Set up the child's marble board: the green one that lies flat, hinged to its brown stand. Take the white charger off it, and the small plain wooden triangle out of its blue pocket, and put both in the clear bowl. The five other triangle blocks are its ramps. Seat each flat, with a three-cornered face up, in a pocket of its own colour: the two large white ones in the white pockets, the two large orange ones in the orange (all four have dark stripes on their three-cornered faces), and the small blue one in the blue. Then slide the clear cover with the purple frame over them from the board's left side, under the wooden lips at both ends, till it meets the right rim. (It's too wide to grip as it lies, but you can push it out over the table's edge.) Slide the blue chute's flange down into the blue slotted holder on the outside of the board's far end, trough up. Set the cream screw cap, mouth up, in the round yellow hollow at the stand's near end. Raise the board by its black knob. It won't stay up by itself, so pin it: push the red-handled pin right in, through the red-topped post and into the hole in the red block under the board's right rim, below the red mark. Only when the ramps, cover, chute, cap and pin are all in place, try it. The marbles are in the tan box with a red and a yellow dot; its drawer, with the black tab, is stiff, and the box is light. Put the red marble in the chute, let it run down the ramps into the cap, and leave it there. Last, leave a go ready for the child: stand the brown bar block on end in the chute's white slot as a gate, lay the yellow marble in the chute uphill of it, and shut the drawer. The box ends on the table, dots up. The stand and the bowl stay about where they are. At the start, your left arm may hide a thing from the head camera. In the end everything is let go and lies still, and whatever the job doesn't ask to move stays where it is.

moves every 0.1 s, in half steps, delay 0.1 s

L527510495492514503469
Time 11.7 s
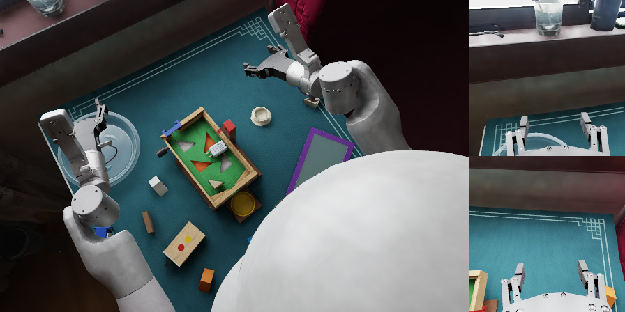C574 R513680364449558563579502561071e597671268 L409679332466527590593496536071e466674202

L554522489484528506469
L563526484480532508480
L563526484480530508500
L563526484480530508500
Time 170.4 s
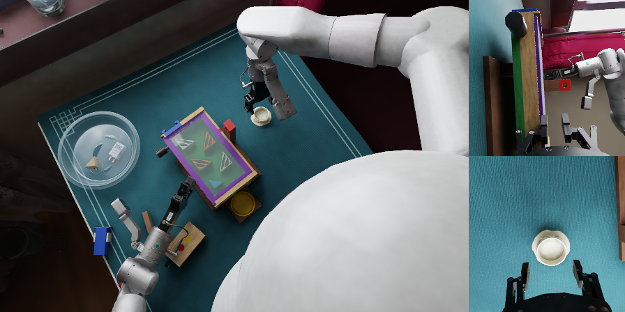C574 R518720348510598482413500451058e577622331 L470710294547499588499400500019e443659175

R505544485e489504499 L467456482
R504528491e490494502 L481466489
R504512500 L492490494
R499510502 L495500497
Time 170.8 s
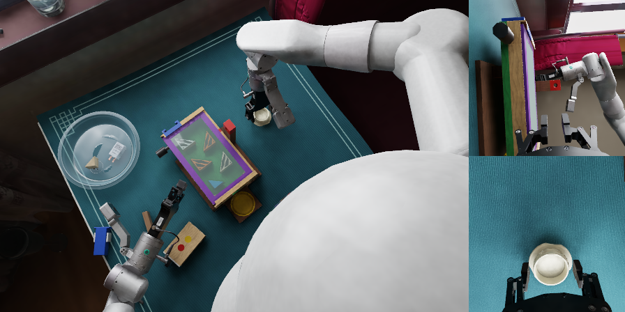C574 R519727345510598481413500451058e575624331 L466704291547500588500400500019e440654172

R501510498 L491502500
R504506495 L491500500
R504504497500500500478 L491500500
R504504497500500500478 L493500501
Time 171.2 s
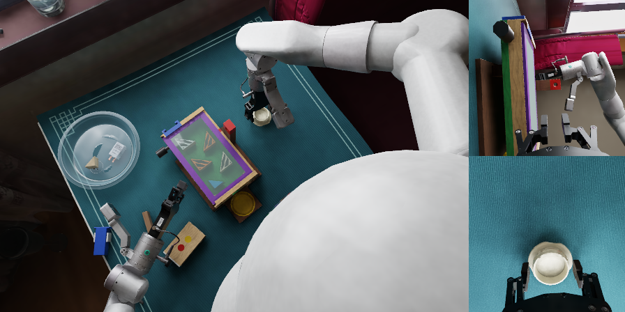C574 R518728346510598481413500451054e575624331 L466704291547500588500400500019e440654171

R504502497500500500486 L493500501
R502502496500500500490 L493500501
R502502496500502500490 L493500501
R504502497498502499490 L493500501
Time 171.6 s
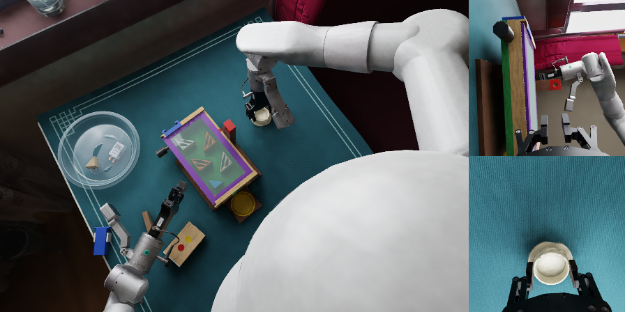C574 R519728345510598482413500451046e575623331 L466704291547500588500400500019e440654171

R503484499 L494500499
R503470499
R499470502
R501476503e503470508
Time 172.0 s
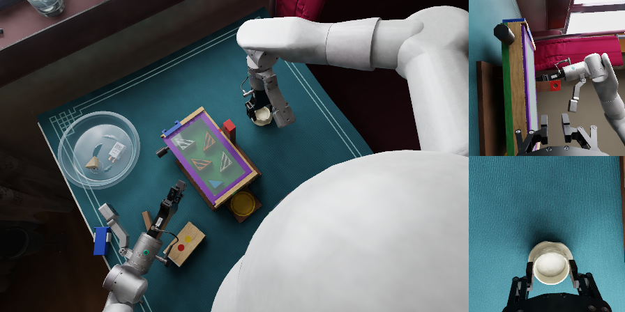C574 R519724345510598481413500451046e576622331 L465704291546500589500400500019e440654171

R502478501e501470507
R501476507
R500482504
R502486501
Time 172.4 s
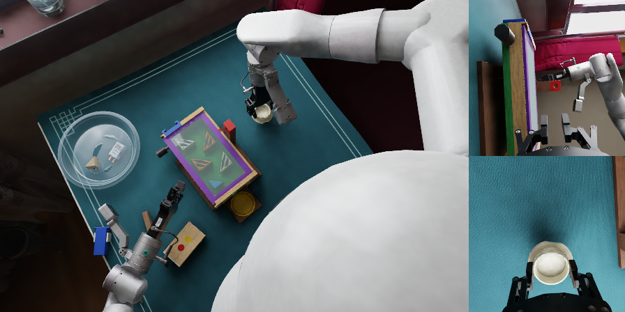C574 R519720345510598481413500451046e576617332 L465704291546500589500400500019e440654171

R502486501
R502484501e498474504
R502488501e496474505
R500492504
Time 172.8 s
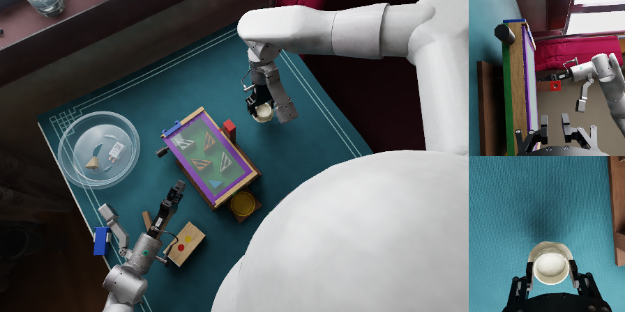C574 R519717345510598481412500452046e577615333 L465704291546500589500400500019e440654171

hold
hold
hold
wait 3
R504480478 L486506488494506513523
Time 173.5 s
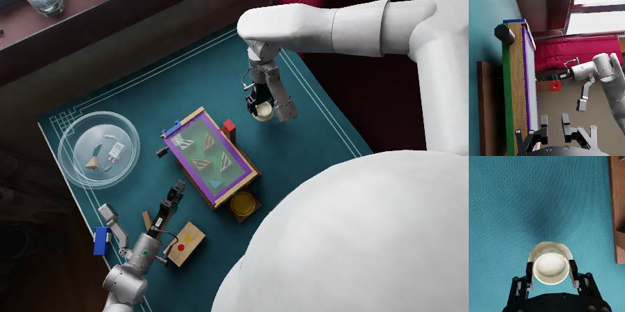C574 R519717345510598481412500452046e577613333 L465704291546500589500400500019e439653171

R509460455499498502490 L469510476490510524523
R508468470 L473506482493508519514
R510470471 L477506482491508518500
R511460454e522458500 L470510474488512525500
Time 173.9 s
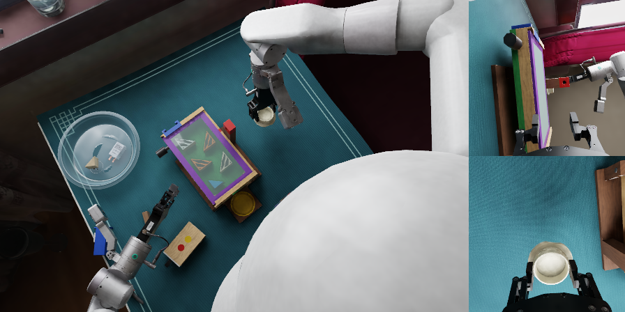C574 R520711338510598480413499451046e581609333 L460706288550511586513401505042e435648170

R509468469e511460501 L476506481493508519500
R506466474500496500490 L476506481493508519500
R509460458 L470510474488512525500
R506472470 L476506481491510518500
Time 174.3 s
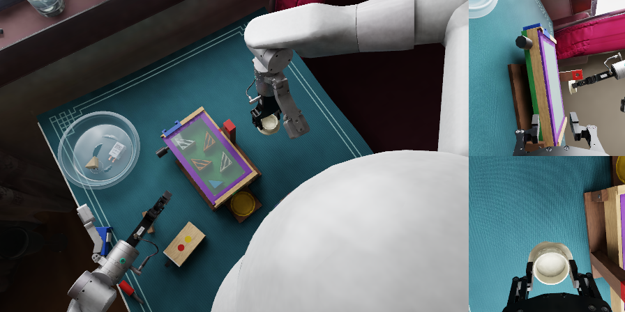C574 R522703328510597480413499450046e585602333 L453708282553528580531406512042e429641168

R505474467498498504490 L477506482493510519500
R505468449e511460496 L468510475489512526500
R504476464e501458498 L472504484493508519500
R501476467502496501490 L474504485493508519500
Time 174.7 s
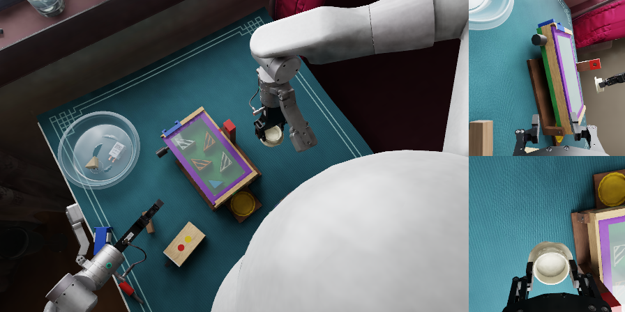C574 R522699320509597478414497450046e587598332 L449710278554539575544411515042e425634168

R498476445499496502490 L468508475488512525500
R498484459 L475504483491508518500
R495486460498498504490 L474504485493508519500
R492484443496498503490e487476498 L467510477489512526500
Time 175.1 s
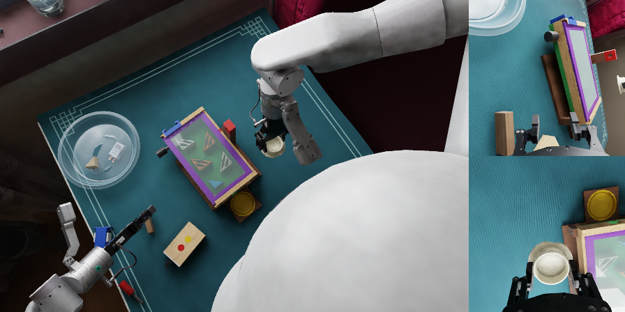C574 R522695311509597478415496448046e587594332 L443711274552551569556419517042e421628168

R494488457e485472499 L474504485493508519500
R492494463499494502490 L476502486493508519500
R488496443 L468508475489512526500
R492498454497496501490 L475504483493510519500
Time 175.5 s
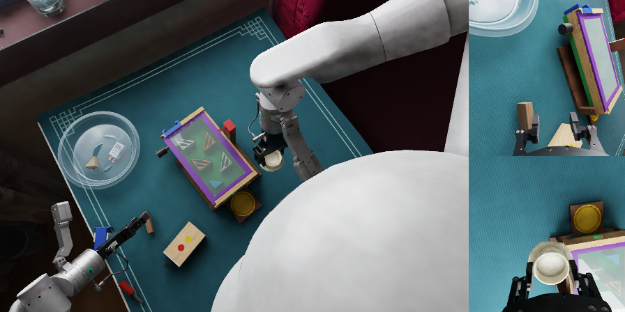C574 R520693301507597476416493447046e585591332 L437713270547563561570431518042e419622168

R488502452496494503490 L475504483491510518500
R483506438496496505490 L465508476488512525500
R490506453496496503490 L472504484494508517500
R488514456496496500490e465504503 L474504485493508519500
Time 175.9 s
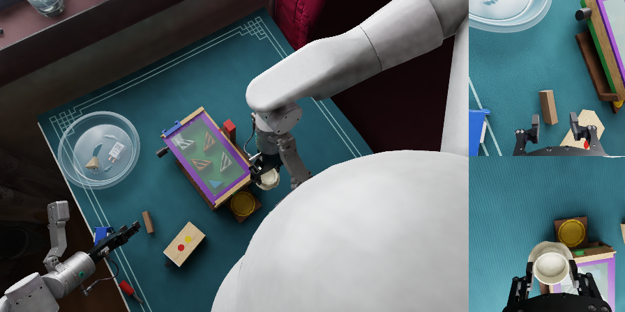C574 R518693290506596474417490445046e579593333 L431715265541574553581444516042e417616169

R477522447495496502490e451514505 L463510475489512528500
R474538445495494502490 L458508473488514530500
R470548452495494502490 L458508473488514530500
R483532472 L477504484494508517500
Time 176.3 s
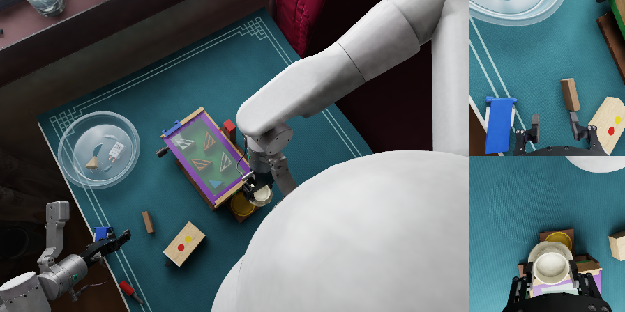C574 R513699282505596472419487443046e571595334 L423717260530585544591461513042e416612169

R482538487497496501490 L477504482492508516500
R470554497 L467510473488510525500
R486542493 L477504484493508519500
R489538495497498501490 L480504486493508514500
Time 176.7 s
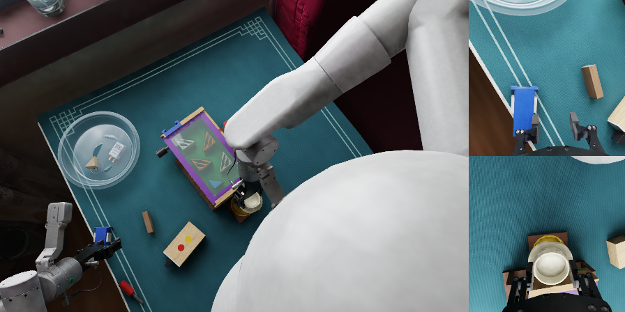C574 R508707279504595471420486442046e564602333 L417718255519591537597476509042e415609170

R487542500 L474506481491508518500
R490542497 L477504484494508517500
R495528496 L487504489495506511500
R497522496 L488504488496504509500
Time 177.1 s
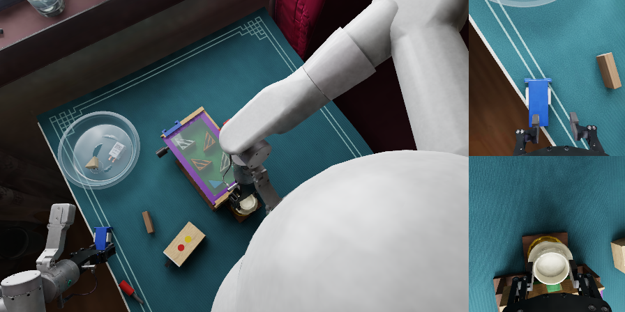C574 R505714279504595470421485441046e560606333 L413719252511594531599487505042e415607170

R496522498 L487504491497504512500
R498522499e499524497 L487504489495504511500
R498518499498498499490e501522498 L494504490495504506500
R497516496 L493504492496504507500
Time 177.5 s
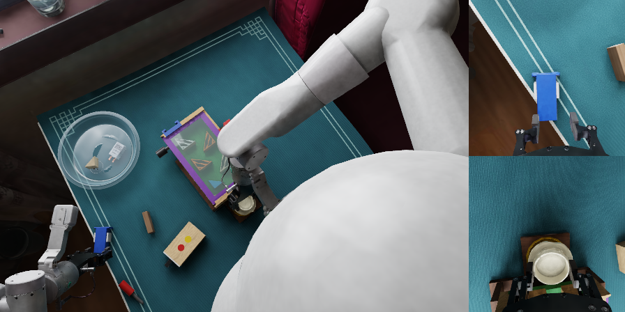C574 R505718279504595470421485441046e559610332 L410720250505596528600494503042e415607170

R496516500 L492504494496504507500
R496516498 L493504492496504507500
R498514499 L493502496
R501508498 L496500498
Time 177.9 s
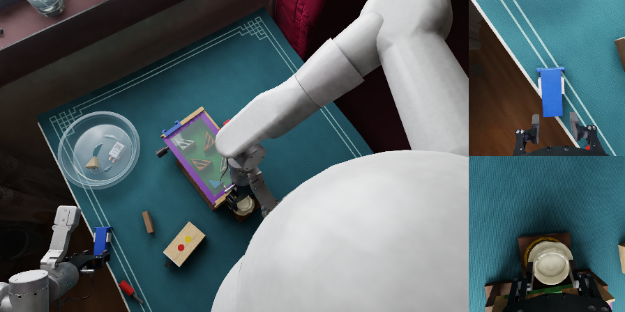C574 R504721279504595470421484441046e558612332 L408720249501597526600499500042e415607170

R503504499
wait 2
R500508500497500501490
R498514499496500503490
R499514502
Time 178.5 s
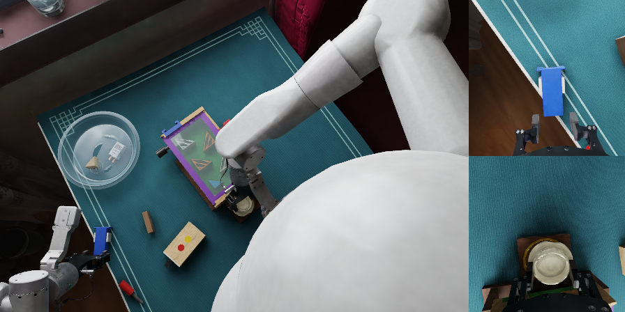C574 R503722279503595469421483441046e558613332 L408721248501597526600499500042e415607170

R502510501
R500510500
R501510498
R504508502505498498490
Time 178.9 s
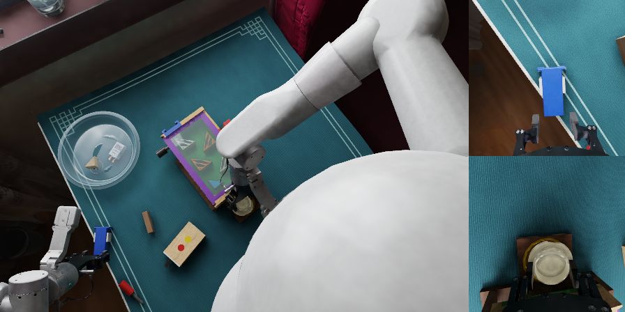C574 R503724279503595468421483441046e558614332 L408721248501597526600499500042e415607170

R505508507510500494490
R503506504513500491490
R501506503513498491490
R500506500513498491490
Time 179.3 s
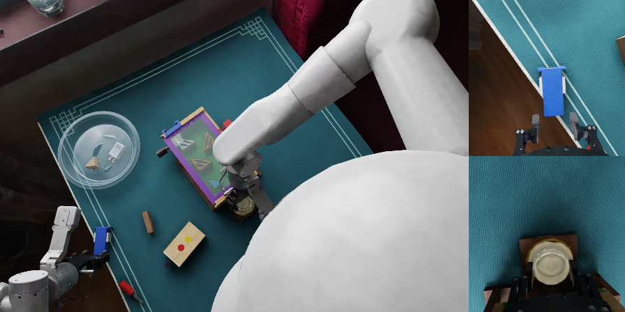C574 R504726280507597475421490440046e554615331 L408721248501597526600499500042e415607170

R499508497515500492490
R499506497510500494490
hold
hold
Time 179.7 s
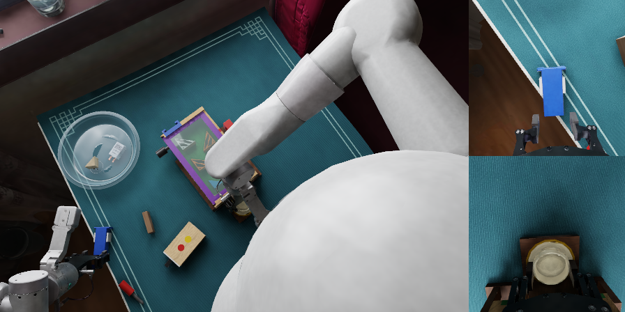C574 R503726280512598483421499439046e549615329 L408721248501597526600499500042e415607170

hold
hold
R500502500500500500514 L499516506
R500502500500500500513 L501532512
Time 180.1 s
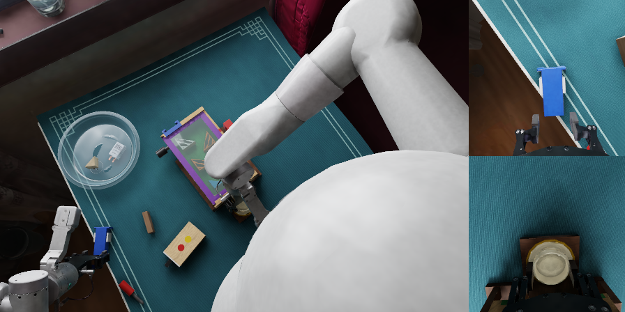C574 R503726280512598483421499439048e549615329 L408721248500597525600500500042e415608170

R500502500500500500509 L506538516
L504542515
R500480500 L502530510
R500458500 L503518508
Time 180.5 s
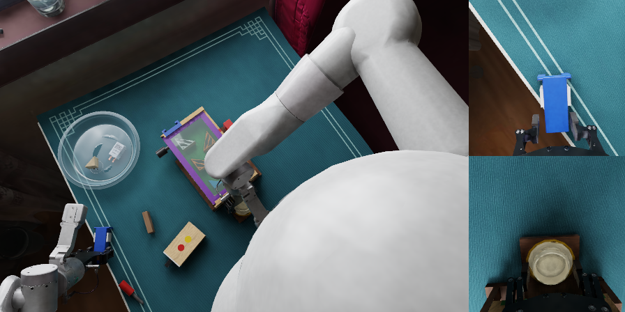C574 R504726279513598483421499439058e549614329 L408729251500597525600500500042e417619169

R496448505 L500508504
R496450505 L504504502
R496470505 L502500501500498500477
R496490505 L502500501500498500477
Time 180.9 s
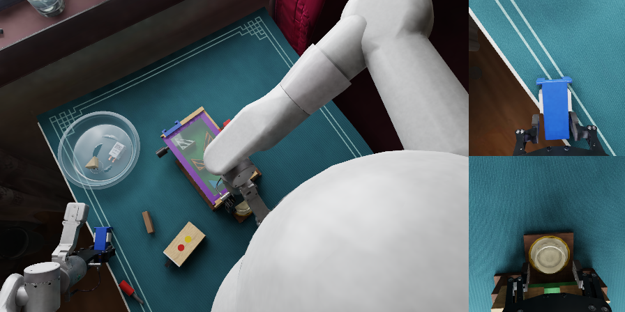C574 R504718279513598482421499439058e550610330 L408730251500597526600500500038e417622170

L503500499500500500486
L504500500500500500490
L504500502500500500490
L502500501498500499490
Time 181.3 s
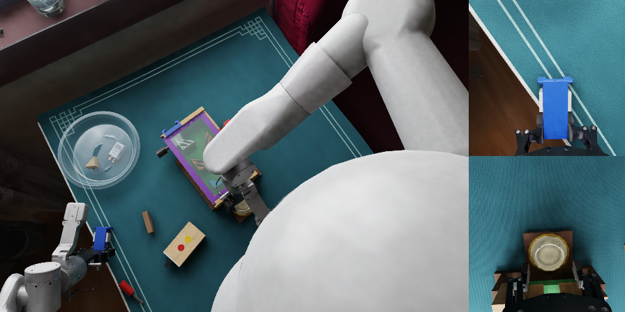C574 R504717279512598482421499439058e551609330 L407730251500597526600500501030e417621170

L503482499
L502468501
L499470502
L503478499
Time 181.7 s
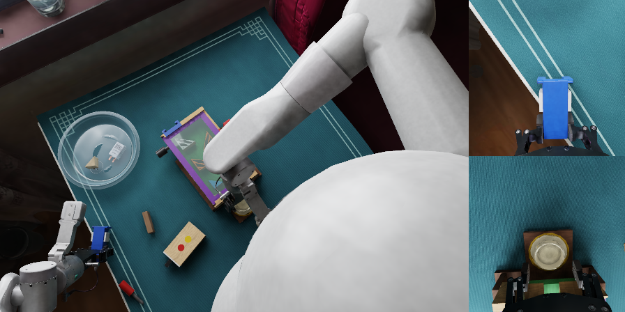C574 R503717280512598483421499439058e551609330 L408726252500597525600500501030e417618170

L503480499
L502480501
L502484501
L503486499
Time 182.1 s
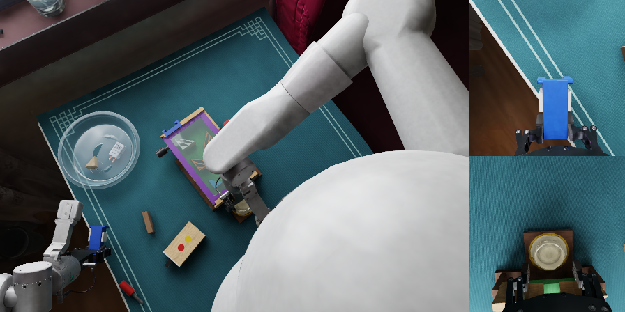C574 R503717280512598483421499439058e551609330 L408722252500597525600500501030e416614170

L503486499
L502484501
Re496490500 L502488501
Re496490500 L502496501
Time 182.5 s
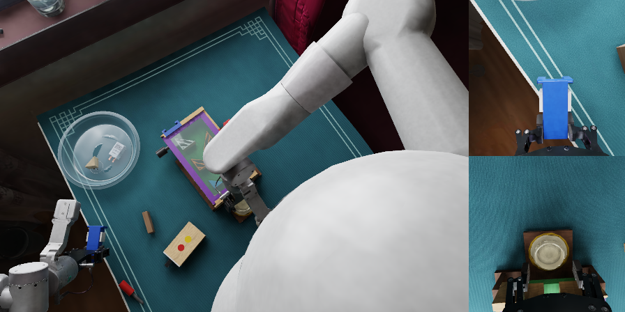C574 R503717280512598482421499439058e551609330 L408719251500597525600500501030e415611170

hold
hold
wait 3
R499470502497506496493 L510488507508504506490
R496440503495512496493 L518478513516510512490
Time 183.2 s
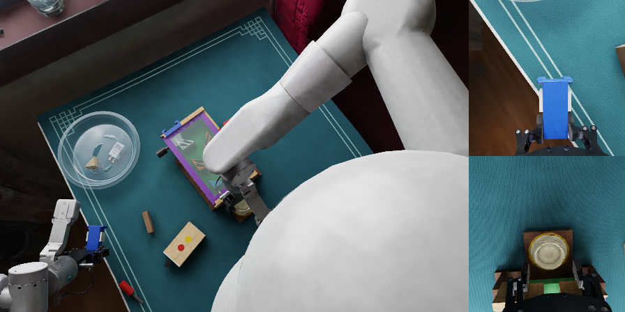C574 R504716279513597482420500440057e550607330 L408719252499596526600501500030e415610170

R489446508498510499495 L518484504511510510490
R486464511496520494500 L521486502511508510490
R484468510491530487500 L523478511515510514490
R480472514491532487500e495478497 L527478509516514517490
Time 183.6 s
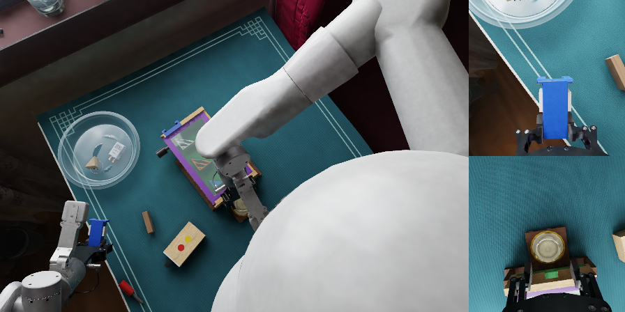C574 R502705280517595474412503453051e552603331 L412713256491591540599513494030e414599171

R481476515491532487500e492476498 L528478511519514516490
R482478518493532488500 L529480510517512515490
R481478515493532488500 L528480511517512515490
R482478514491534487500 L530480512517512515490
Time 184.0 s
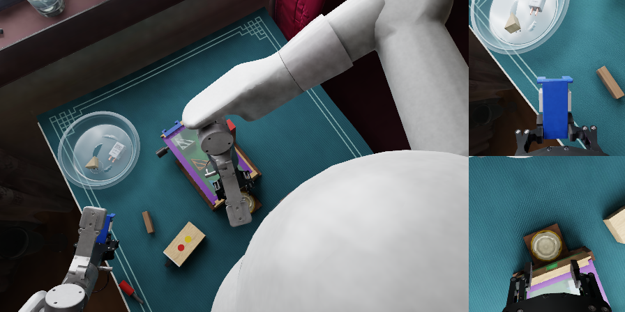C574 R499701281519592465404509472051e552601331 L416708260484584552596526488030e413594173

R483482512489534486500e493486496 L528482511517512515490
R484484510489532486500e488482497 L530484512517512515490
R482482518494530486500 L530486512517512515490
R482482514492532485500 L529486514518512513490
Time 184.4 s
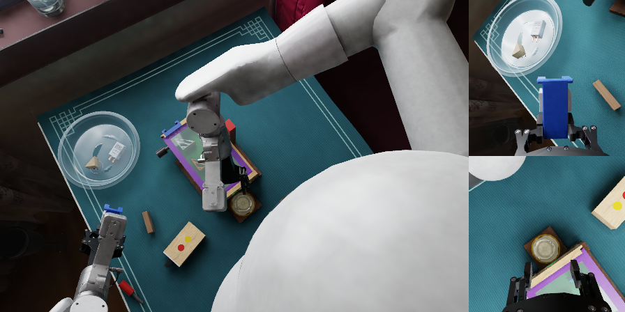C574 R496696283518586453402518495051e551599331 L421703264480573565590540483030e413595173

R481482511489532486500 L527486513518512513490
R484484510489532486500e498494499 L529486514520510514490
R484484510489534486500e496490498 L530488512520510514490
R484484514492532485500 L528488511517512515490
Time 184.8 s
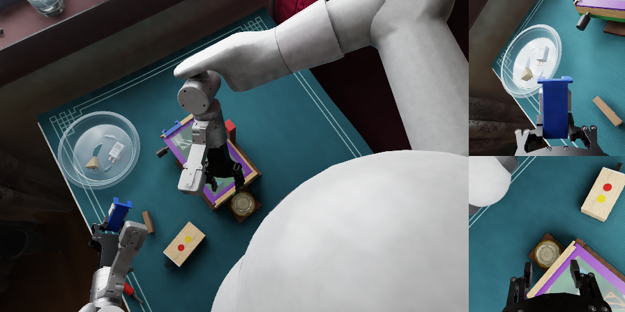C574 R492692284515580441406530517051e551599331 L426699268478559578583553483030e414600171

R484484514490530484500 L523488511517510515490
R485486513488532483500 L522488513519510516490
R484486510487532485500 L524490514517512515490
R484486510487532485500e502498501 L522490513517510515490
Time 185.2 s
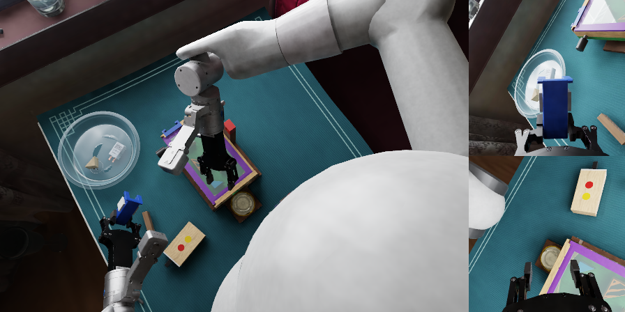C574 R488688287509572432418545537051e552599331 L432695272480542588572567484030e416609168

R484486510487532485500e500496500 L522488513519510516490
R486488515490530484500 L524490514519512516490
R484486514488530483500 L523488516519512516490
R485488513486530484500 L522488515519510516490
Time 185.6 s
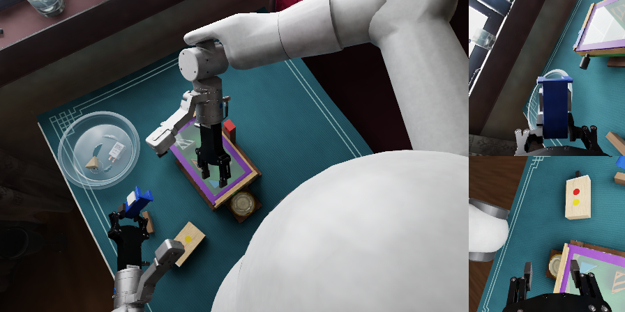C574 R485685289500565424435558549051e553600331 L438691276484526595562578489030e419617165

R484490510484530483500 L521486517519510516490
R484490510484530483500 L521486517519510516490
R484490510484528483500 L520486519519512516490
R484490510483528485500 L523486518519512516490
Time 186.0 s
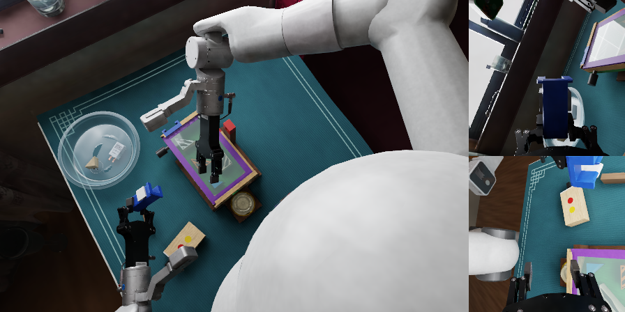C574 R482682291492557418452569553051e554602332 L442688279490512599552585495030e422624164

R484492510483528485500 L522486519521510517490
R485494513484530483500 L522488519521510517490
R483492512484530483500 L520488519519512516490
R484492510482528482500 L521488517519512516490
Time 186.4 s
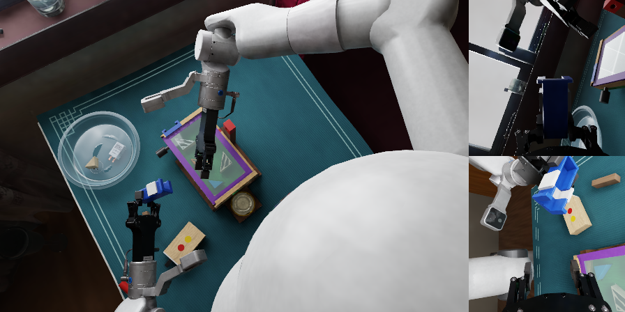C574 R478680293481549415472581552051e557605332 L448684283498497600541591504030e425632165

R484492510482528482500 L522490519521512517490
R485494513484530483500 L522492519521512517490
R485494513483530485500 L522492519519510516490
R495496506488516492500 L512496512511506510490
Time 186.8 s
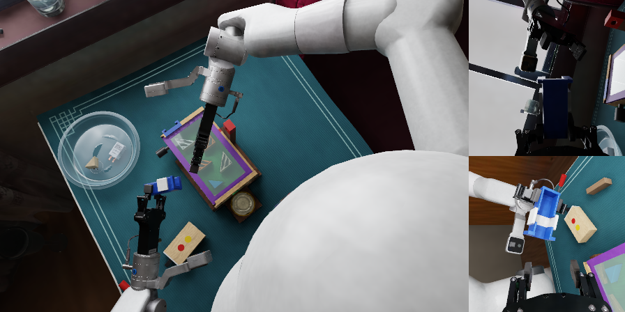C574 R474678295468541415494589545051e560608333 L453682286509482598530594515030e428639167

R496498505491512491500 L510496512510506507490
R490496506490518488500 L514496512513508511490
R493496505491518491500 L512498512513506511490
R496498503494510495500 L505500507506504505490
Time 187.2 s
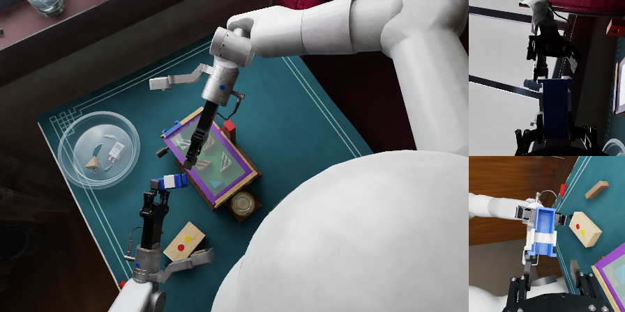C574 R472677296461538416506592539051e563609333 L456681288515474595524595522030e430643170

R496498503494508495500 L505498507505504504490
R494498504492512494500 L510498507507504508490
R493498505492514494500e502486501 L511498510510506507490
R495498506493514492500e499482502 L511498510510506507490
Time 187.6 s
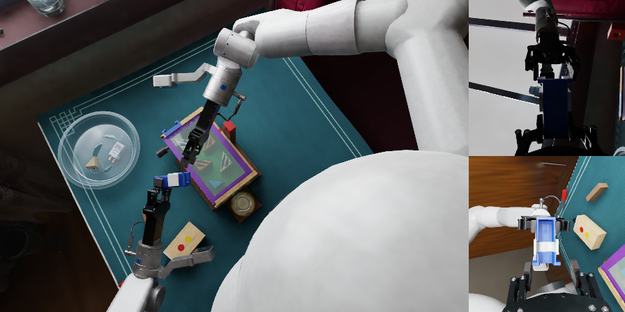C574 R471676297455535418513594532051e565610333 L458680290520470593520594526030e430646172

R497498505496508494500 L507498508508504506490
L503500504
hold
hold
